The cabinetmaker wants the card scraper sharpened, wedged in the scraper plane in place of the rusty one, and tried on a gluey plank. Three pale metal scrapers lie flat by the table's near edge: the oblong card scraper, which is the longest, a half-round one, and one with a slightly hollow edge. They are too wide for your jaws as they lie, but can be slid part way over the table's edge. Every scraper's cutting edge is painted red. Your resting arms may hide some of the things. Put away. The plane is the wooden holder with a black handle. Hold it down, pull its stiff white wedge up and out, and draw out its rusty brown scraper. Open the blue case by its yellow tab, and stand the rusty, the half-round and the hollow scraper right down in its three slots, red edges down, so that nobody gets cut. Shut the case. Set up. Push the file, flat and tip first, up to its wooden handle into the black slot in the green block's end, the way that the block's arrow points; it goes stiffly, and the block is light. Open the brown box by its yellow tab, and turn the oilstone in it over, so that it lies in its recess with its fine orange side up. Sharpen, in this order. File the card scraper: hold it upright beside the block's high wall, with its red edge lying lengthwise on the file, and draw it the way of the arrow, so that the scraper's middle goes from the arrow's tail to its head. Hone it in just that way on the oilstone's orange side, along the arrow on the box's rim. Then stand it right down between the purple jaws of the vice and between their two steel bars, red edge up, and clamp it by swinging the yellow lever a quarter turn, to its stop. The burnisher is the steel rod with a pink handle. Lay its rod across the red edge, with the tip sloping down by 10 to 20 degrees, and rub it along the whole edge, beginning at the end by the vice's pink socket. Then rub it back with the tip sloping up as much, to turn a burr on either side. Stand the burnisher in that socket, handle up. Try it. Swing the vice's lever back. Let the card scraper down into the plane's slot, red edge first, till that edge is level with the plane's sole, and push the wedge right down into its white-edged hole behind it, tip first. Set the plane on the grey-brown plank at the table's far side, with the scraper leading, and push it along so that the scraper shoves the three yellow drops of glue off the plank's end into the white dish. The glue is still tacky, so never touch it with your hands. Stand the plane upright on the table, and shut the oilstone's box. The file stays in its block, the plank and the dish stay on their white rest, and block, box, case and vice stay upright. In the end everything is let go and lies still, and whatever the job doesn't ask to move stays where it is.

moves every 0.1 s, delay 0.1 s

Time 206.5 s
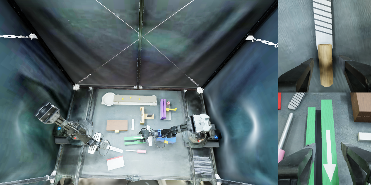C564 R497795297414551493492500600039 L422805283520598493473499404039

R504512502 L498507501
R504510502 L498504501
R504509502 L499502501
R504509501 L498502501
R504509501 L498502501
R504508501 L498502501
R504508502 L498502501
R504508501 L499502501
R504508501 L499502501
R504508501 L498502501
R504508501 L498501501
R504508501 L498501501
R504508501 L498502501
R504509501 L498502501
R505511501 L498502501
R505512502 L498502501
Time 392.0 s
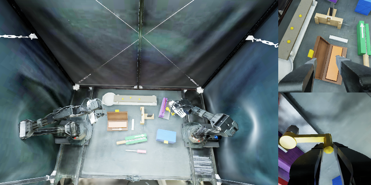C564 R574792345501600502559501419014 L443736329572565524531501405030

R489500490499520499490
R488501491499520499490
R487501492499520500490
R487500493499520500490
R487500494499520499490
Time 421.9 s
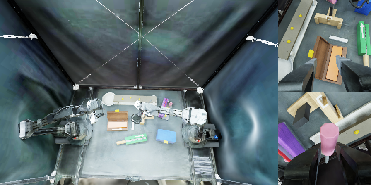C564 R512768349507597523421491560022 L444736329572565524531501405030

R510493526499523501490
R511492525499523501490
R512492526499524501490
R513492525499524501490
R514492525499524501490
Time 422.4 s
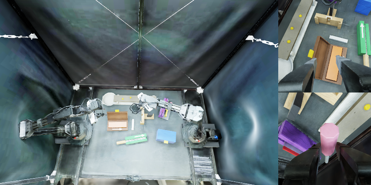C564 R518768360516597517447494584022 L444736329572565524531501405030

R514491525500523501490
R514492524500523501490
R513492523500523502490
R514492524499524502490
R514492524499524501490
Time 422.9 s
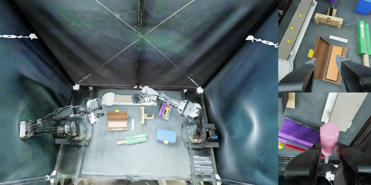C564 R525768369522597508480496598022 L444736329572565524531501405030

R514491524499524501490
R514491524500524502490
R515492523499523502490
R515492523499523502490
R510492516500515502490
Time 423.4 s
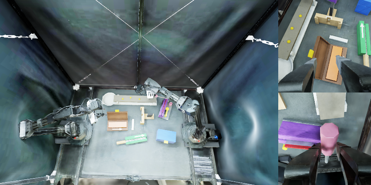C564 R532768379525597497516499599022 L444736329572565524531501405030

R508495514501513502490
R506498512501512502490
R506499512500512502490
R505500510501508502490
R502501507501504502490
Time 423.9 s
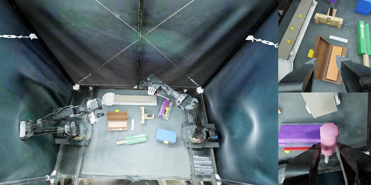C564 R537770384525596490534500594022 L444736329572565524531501405030

R499501503
R499503502
R499504501
R499504500
R499502500
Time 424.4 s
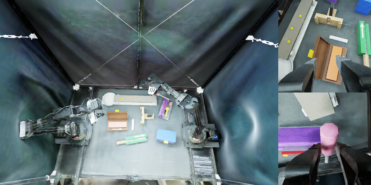C564 R538773385524597490536500593022 L444736329572565524531501405030

hold
R499496501
R499496501
R499496500
R499495501
R499495501
R499495501
R499495501
R499495501
R499495500
R499495500
R500495501
R500495501
R499495501
R499495501
R499497500502501502490
R499499500502500503490
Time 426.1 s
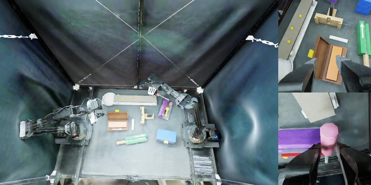C564 R537774385524597490537501593022 L444736329572565524531501405030

R499500500502500503490
R499498500502499504490
R499499500502499504490
R499501499502499504490
R499501500501499503490
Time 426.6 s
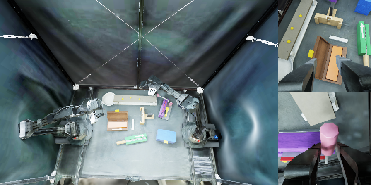C564 R537776385521597492537500593022 L444736329572565524531501405030

hold
R499497500
R499497500
R500497500
R500497500
R499496501
R499495501
R499496500
R499496500
R499496500
R499496500
R499496500
R499496500
R499496501
R500497500
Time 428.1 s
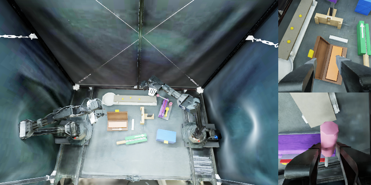C564 R537777384519598492536500593022 L444736329572565524531501405030

R500497500
R500497500
R500497500
R500497500
R500498500
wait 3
R498500494501500502490
R496501488502500505490
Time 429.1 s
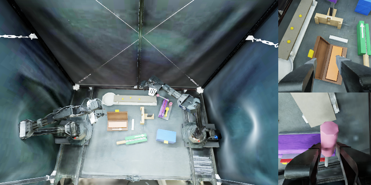C564 R537776384518598493536500593022 L444736329572565524531501405030

R493502484503499507490
R490503481503499507490
R488505477501500505490
R486506473500500504490
R485506471
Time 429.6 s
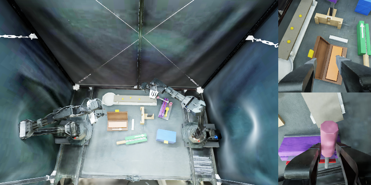C564 R536776379511599497536499593022 L444736329572565524531501405030

R486505472500499502490
R487505473500500502490
R488505474500500502490
R488505474500500503490
R489505475
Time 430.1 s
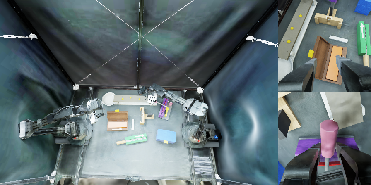C564 R531776368507600498536499593022 L444736329572565524531501405030

R491504481
R492504484500500501490
R493504486
R493504486
R495504489
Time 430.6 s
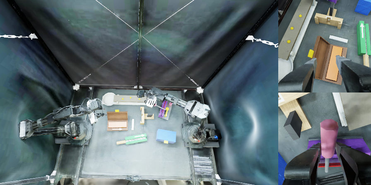C564 R529776362505600499536499593022 L444736329572565524531501405030

R495504490499500501490
R495503491
R495504490
R494504487500500501490
R495504490
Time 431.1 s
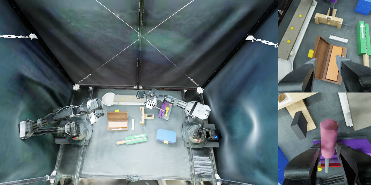C564 R528776359503600499536500593022 L444736329572565524531501405030

R495504493
R496504495
R497505496
R497504496
R497505496
R497505496
R497504496
R498504497
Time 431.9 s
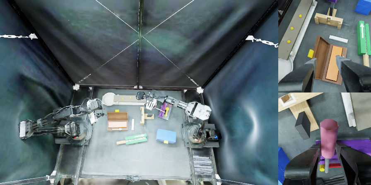C564 R527776357502600500536499593022 L444736329572565524531501405030

R499504499
R500504500
R500504499
R500504499
R500504499
R500504499
R500504499
R500503500
R500503499
R500503499
R500503500
R500503500
R500503500
R500503500
R500503499
R500502499
hold
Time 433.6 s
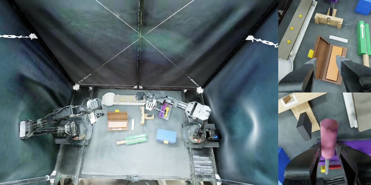C564 R526777357503600499536500593022 L444736329572565524531501405030

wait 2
R500492500
R500483500
R500488502498500494490
R499495505497500490490
R500507506495500485490
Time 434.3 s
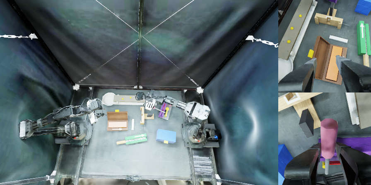C564 R527775356507600496536501593022 L444736329572565524531501405030

R500512506495500483490
R500507505497500489490
R500506505497499490490
R500506506497500490490
R501506505497500489490
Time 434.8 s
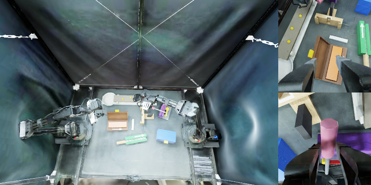C564 R527782356528595488536501593022 L444736329572565524531501405030

R501501505499499493490
R499499505500499495490
R499499505499500495490
R500501505498500494490
R501501505498500494490
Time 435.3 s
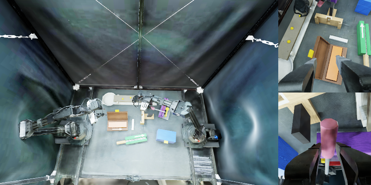C564 R527786356539591484536501593022 L444736329572565524531501405030

R501501505499500494490
R500498505500500495490
R500495505
R499493504
R500493504
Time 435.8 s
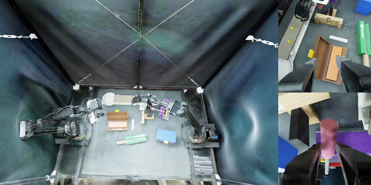C564 R527788357546587481536501593022 L444736329572565524531501405030

R500493505
R500493505
R500493505
R500493505
R500493505
R500493504
R500495503
R500496502
R500496502
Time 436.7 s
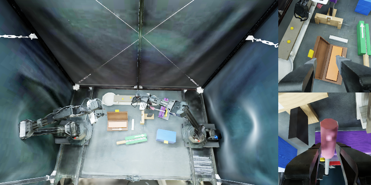C564 R527787357546587482536500593022 L444736329572565524531501405030

R500496502
R500496502
R500496502
R500496502
R500496502
R500496502
R500496501
R500496501
R500497501
R500498501
R500498501
R500498501
R500498501
R500498501
R500498501
R501498501
R501498501
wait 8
R500502500500500501490
R500504500
R501506500501500502490
R502507499
R502507500501500502490
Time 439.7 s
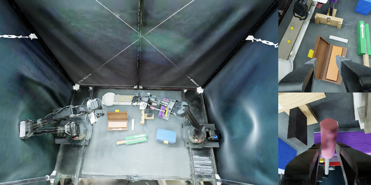C564 R527787358544588483536500593022 L444736329572565524531501405030

R502507500
R502505499
R501504499
R502504499
R502505500
